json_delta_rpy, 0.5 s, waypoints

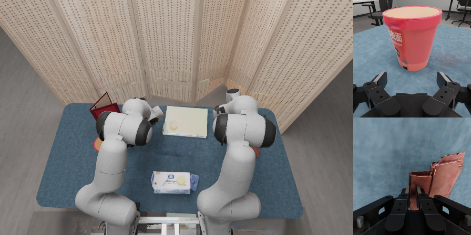R 470 -444 57, -35 -27 -90, 5 -96 27, 9. L 419 306 43, -46 78 -42, 86 50 0, 85. Camera -137 -27 1261, 52 -1 -86, -1 -100 1

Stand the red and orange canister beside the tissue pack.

{"right": {"position": {"x": -61.2, "y": 59.4, "z": -0.6}, "rotation": {"roll": 0.1, "pitch": -0.3, "yaw": 0.0}, "grip": 0.00}, "left": {"position": {"x": -26.1, "y": 50.1, "z": -23.1}, "rotation": {"roll": -0.1, "pitch": 0.0, "yaw": 0.0}}}
